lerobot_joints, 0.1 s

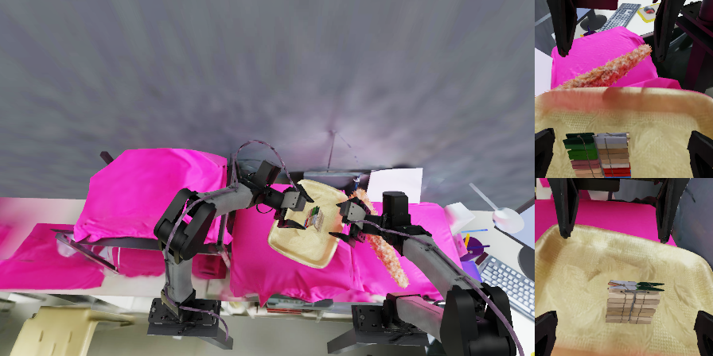R joints 7 66 31 -12 -48 -54, 259 -153 144, 37 79 -49, 93 -29 23, 88. L joints -35 111 70 -11 59 57, 281 -58 136, -22 -89 -41, -94 31 -16, 89. Camera -143 35 959, 56 3 -83, 4 -100 -2
{"right_j1.pos": 6.9, "right_j2.pos": 66.3, "right_j3.pos": 30.8, "right_j4.pos": -11.5, "right_j5.pos": -48.0, "right_j6.pos": -53.8, "right_grip.pos": 99, "left_j1.pos": -34.7, "left_j2.pos": 111.1, "left_j3.pos": 70.0, "left_j4.pos": -10.7, "left_j5.pos": 58.7, "left_j6.pos": 57.2, "left_grip.pos": 99}

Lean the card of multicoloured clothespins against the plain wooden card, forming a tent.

{"right_j1.pos": 6.5, "right_j2.pos": 66.2, "right_j3.pos": 30.9, "right_j4.pos": -11.1, "right_j5.pos": -48.2, "right_j6.pos": -54.2, "right_grip.pos": 100, "left_j1.pos": -33.8, "left_j2.pos": 109.3, "left_j3.pos": 70.2, "left_j4.pos": -10.8, "left_j5.pos": 58.9, "left_j6.pos": 57.9, "left_grip.pos": 100}
